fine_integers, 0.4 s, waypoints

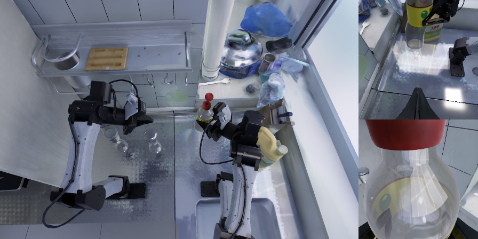R 217 -136 159, 65 73 -22, 74 -67 1, 57. L 195 67 186, 11 -85 -51, -99 -14 2, 0. Camera -129 -48 797, 47 1 -88, -2 -100 -2
21700,-13623,15861,-19396,-8709,-15501,5707,19480,6679,18629,17275,-14851,9627,0

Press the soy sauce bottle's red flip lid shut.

20706,-5561,12347,-15517,-12196,-12599,1662,19478,6673,18630,17275,-14850,9626,0
